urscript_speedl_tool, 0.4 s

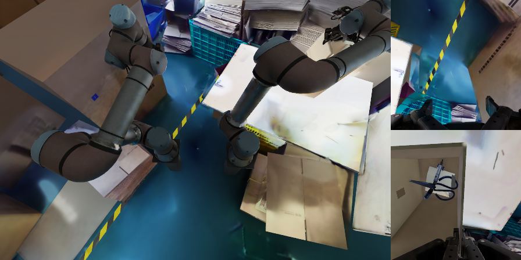R 695 644 829, -5 90 43, -97 -14 19, 3. L -243 602 713, 5 89 46, -100 2 8, 87. Camera 1019, -3 90 42, 100 4 0

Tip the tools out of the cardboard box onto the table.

speedl(in_tool([0.108, 0.139, 0.024, -0.94, 0.00, 0.47]), a=5) # right
rq_move(255) # right
speedl(in_tool([0.000, 0.000, 0.000, 0.00, 0.00, 0.00]), a=5) # left
rq_move(1) # left
